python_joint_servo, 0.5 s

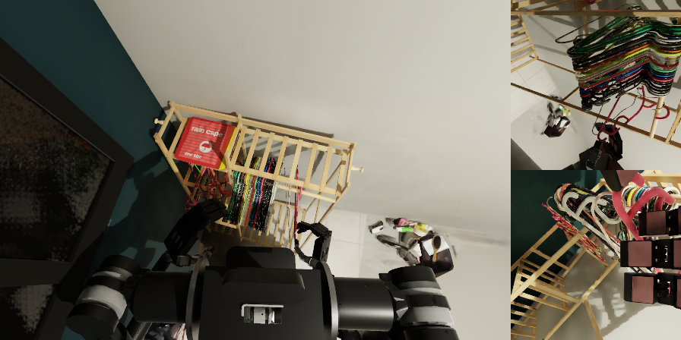R joints 74 -97 -93 -47 2 -90 47, 244 -169 140, 33 67 67, 94 -19 -28, 32, tips -25 92 161, -27 141 168, -40 141 126, -37 160 101. L joints 125 91 -70 -106 37 -49 -48, 197 203 290, -20 -96 18, -97 22 11, 118, tips -31 -93 163, 56 -218 211, 51 -244 186, 48 -261 153. Camera 74 8 1368, 37 2 -93, 3 -100 -1
right.servo_j([1.298, -1.697, -1.622, -0.814, 0.044, -1.575, 0.824])
right.gripper.move(0.032)
right.move_thumb(-0.025, 0.092, 0.161)
right.move_index(-0.027, 0.141, 0.168)
right.move_middle(-0.040, 0.141, 0.126)
right.move_ring(-0.037, 0.160, 0.101)
left.servo_j([2.182, 1.587, -1.222, -1.850, 0.648, -0.855, -0.833])
left.gripper.move(0.118)
left.move_thumb(-0.031, -0.093, 0.163)
left.move_index(0.056, -0.218, 0.211)
left.move_middle(0.051, -0.244, 0.186)
left.move_ring(0.048, -0.261, 0.153)

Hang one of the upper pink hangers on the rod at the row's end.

right.servo_j([1.359, -1.698, -1.613, -0.655, 0.044, -1.683, 0.832])
right.gripper.move(0.036)
right.move_middle(-0.039, 0.148, 0.132)
right.move_ring(-0.036, 0.167, 0.106)
left.gripper.move(0.117)
left.move_index(0.055, -0.217, 0.211)
left.move_middle(0.050, -0.244, 0.186)
